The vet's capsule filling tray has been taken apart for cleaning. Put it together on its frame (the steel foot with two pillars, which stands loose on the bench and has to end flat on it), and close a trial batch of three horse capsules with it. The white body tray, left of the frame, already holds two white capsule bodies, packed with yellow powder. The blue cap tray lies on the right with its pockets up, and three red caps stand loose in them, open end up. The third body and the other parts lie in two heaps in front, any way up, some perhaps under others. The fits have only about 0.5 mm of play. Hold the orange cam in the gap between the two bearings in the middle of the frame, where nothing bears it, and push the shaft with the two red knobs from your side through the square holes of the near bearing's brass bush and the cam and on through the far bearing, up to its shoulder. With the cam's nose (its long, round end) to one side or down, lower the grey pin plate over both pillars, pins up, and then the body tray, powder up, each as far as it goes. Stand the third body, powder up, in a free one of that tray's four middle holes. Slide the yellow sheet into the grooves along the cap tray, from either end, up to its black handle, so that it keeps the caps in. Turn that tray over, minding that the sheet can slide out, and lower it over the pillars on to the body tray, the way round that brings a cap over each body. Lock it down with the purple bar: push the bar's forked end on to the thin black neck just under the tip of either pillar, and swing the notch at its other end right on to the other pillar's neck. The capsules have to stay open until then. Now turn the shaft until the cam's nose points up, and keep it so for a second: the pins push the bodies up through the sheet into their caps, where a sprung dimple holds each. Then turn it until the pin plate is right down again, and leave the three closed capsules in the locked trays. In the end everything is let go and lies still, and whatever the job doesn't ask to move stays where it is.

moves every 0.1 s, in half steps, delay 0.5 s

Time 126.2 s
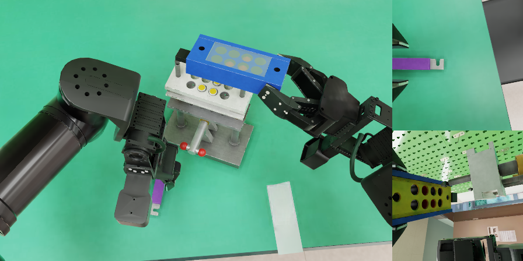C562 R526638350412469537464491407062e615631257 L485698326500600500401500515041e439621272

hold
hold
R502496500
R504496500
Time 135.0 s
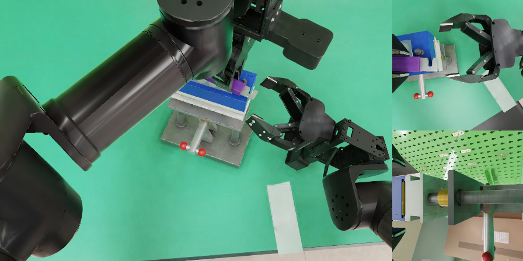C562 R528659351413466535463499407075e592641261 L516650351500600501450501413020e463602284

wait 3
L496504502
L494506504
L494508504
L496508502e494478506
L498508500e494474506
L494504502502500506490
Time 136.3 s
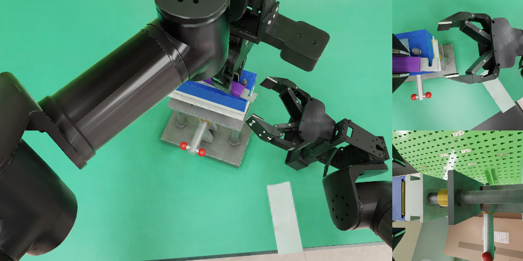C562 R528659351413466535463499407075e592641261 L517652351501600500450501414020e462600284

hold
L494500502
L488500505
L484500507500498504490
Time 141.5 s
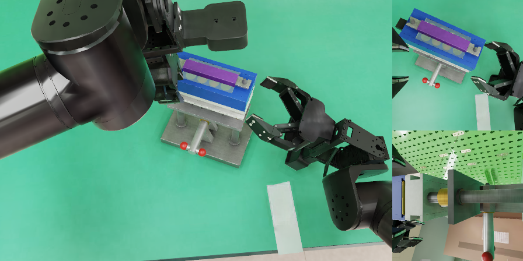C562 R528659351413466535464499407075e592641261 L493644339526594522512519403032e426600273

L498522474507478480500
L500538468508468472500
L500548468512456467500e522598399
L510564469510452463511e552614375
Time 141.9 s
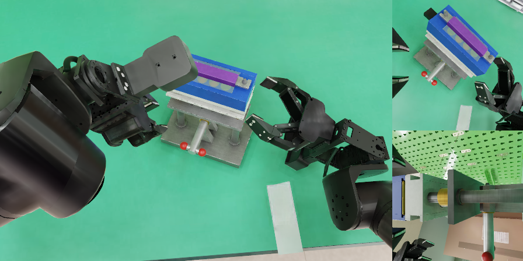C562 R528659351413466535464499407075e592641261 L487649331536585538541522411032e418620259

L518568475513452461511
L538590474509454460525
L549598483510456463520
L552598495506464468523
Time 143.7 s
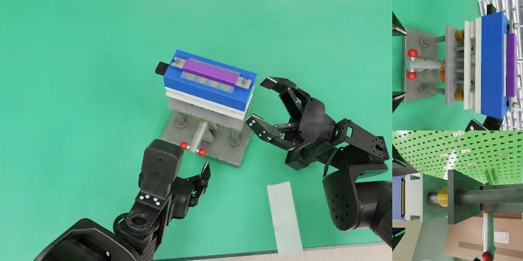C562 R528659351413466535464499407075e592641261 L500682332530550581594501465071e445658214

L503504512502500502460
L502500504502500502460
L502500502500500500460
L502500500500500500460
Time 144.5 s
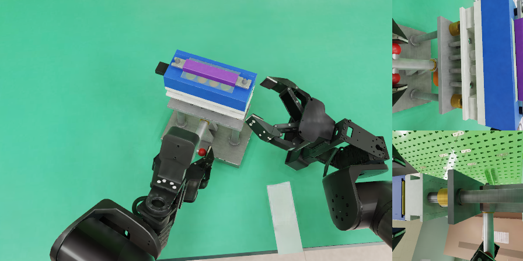C562 R528659351413466535464499407075e592641261 L503687340528549582594505465052e446657222

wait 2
L502500500495500486490
L502500500490500473490
L502498500484500461490
L502498500483500453490e494500496
L502498500481500449490e490498497
L500498500481500449490
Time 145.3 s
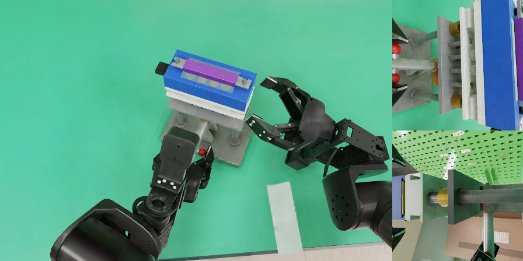C562 R528659351413466535464499407075e592641261 L503687340529550582594502465052e446657221

L500498500481500451490
L502498500481498449490
L500498500481498449490e490496505
L500498500481500449490e483494511
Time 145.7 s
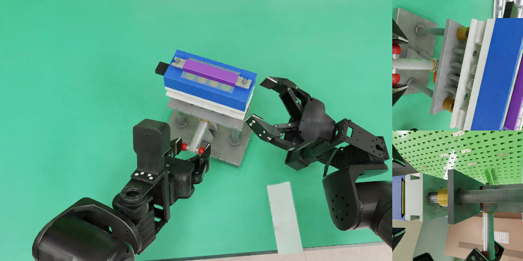C562 R528659351413466535464499407075e592641261 L504687340545548576589468467052e447658221

L500498500483502453490
L500498500481500451490
L500496500481500451490
L500496502481500451490e491494519
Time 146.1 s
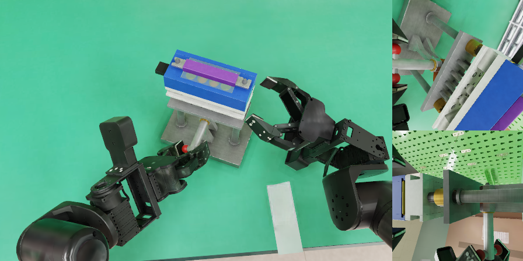C562 R528659351413466535464499407075e592641261 L504687339561538570570434475052e447658221

L500496502481500449490e485492521
L500498500483500451490
L500498502485500457490
L500498502486500463490
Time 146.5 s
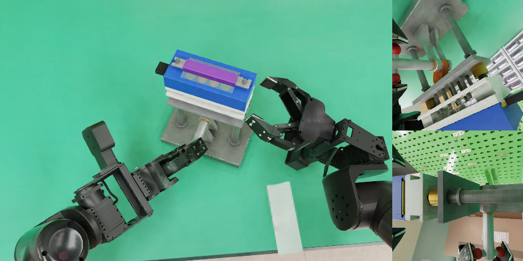C562 R528659351413466535464499407075e592641261 L504686339572523565543411484052e446657224

L500498502490500473490
L500498502493500482490e485494513
L500498502497500492490e482494507
hold
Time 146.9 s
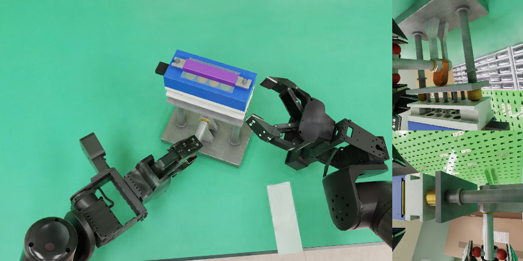C562 R528659351413466535464499407075e592641261 L505686339577505564509400497052e446656228

hold
hold
hold
hold
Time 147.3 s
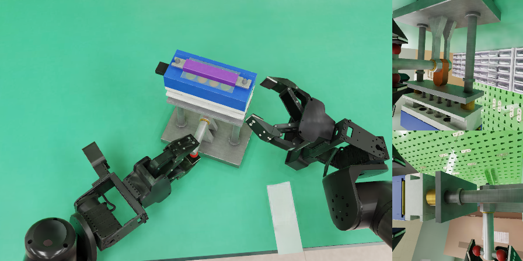C562 R528659351413466535464499407075e592641261 L505686339577497564495400502052e446655230

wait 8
L500500500505500510490
L500500502509500523490
L500500502514500537490
L500500500517498545490
L500500500519498549490
L500500500519500547490e467494484
L500500500519500547490e467492490
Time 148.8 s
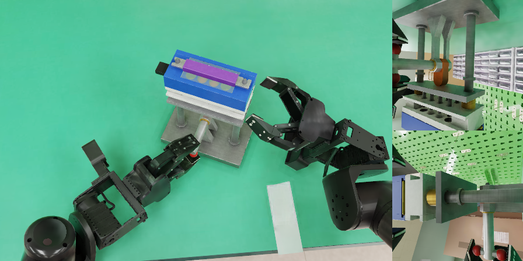C562 R528659351413466535464499407075e592641261 L505686339577504563507400498052e444655229

L500502500519500549490
L500500500519500547490
L500500500519500547490
L500500500519500547490
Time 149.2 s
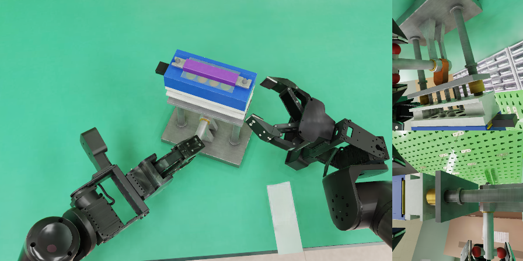C562 R528659351413466535464499407075e592641261 L504686340573522565540409486052e440655226

L500500500519500547490
L500500500519500547490
L500500500519502549490
L500500500519502549490
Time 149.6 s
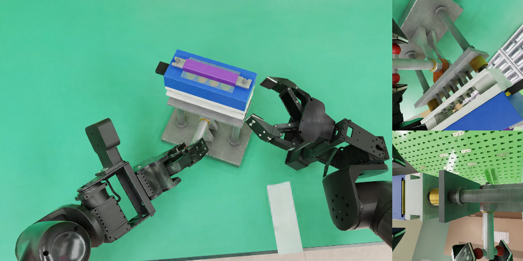C562 R528659351413466535464499407075e592641261 L504687340562537569569432475052e436654225

L500500500517502547490
L500500500515500541490
L500502500514500537490
L500502500510500527490
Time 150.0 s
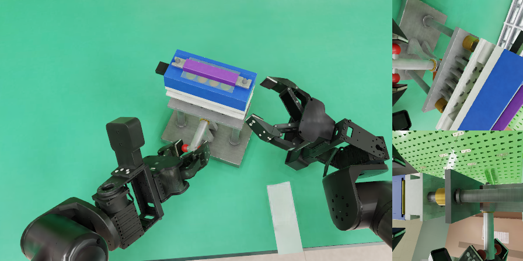C562 R528659351413466535464499407075e592641261 L504687340549545574586459468052e434653226

L500502500507502518490
L500502500503502508517
L502500500500500502517
L500502500500500502516
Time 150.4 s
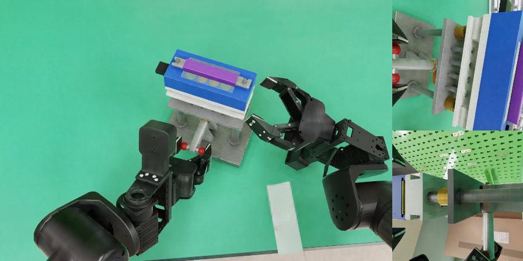C562 R528659351413466535464499407075e592641261 L503687340534549580593491466052e433652228

L500502500500500502505
hold
hold
hold
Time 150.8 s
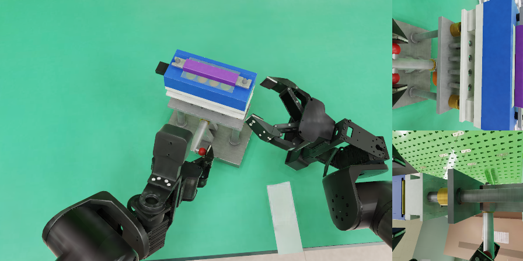C562 R528659351413466535464499407075e592641261 L504687340531549581594499465065e433652229

L495494490
L491488477
L486480465
L483478455
L483476457
L484480461
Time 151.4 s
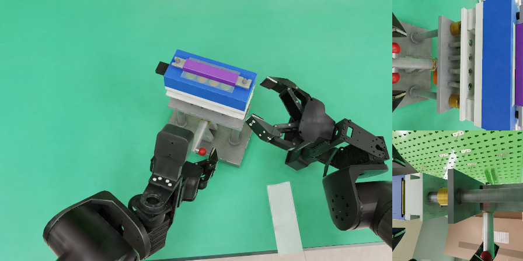C562 R528659351413466535464499407075e592641261 L503686339531549581594500465068e432651228

L488486471
L491492479
L495498490
L496500496
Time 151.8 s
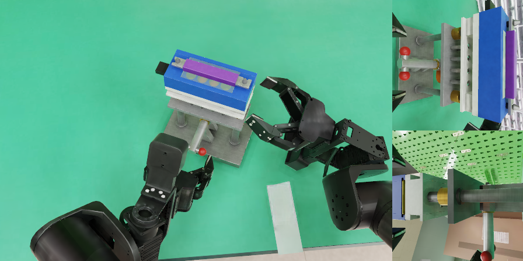C562 R528659351413466535464499407075e592641261 L501682332531549581594500465068e428650224

hold
hold
hold
hold
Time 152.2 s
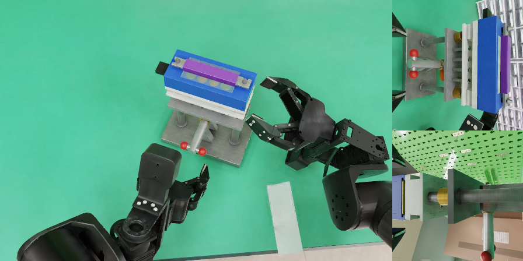C562 R528659351413466535464499407075e592641261 L499679328531549581594500465068e425650221

hold
hold
hold
hold
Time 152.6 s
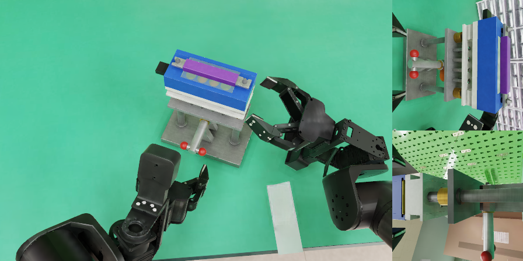C562 R528659351413466535464499407075e592641261 L499679328531549581594500465068e425649221

hold
hold
hold
hold
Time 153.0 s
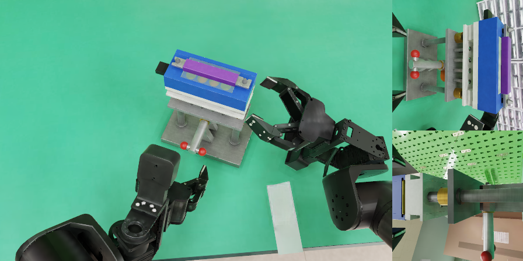C562 R528659351413466535464499407075e592641261 L499679328531550581594500465068e425649221

hold
hold
hold
hold
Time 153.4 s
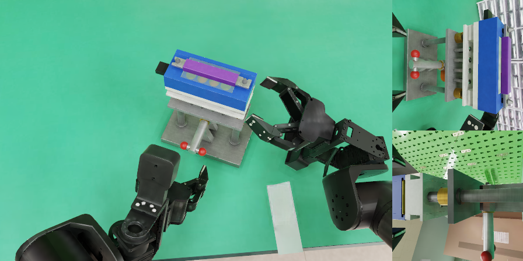C562 R528659351413466535464499407075e592641261 L499679328531550581594500465068e425649221

done
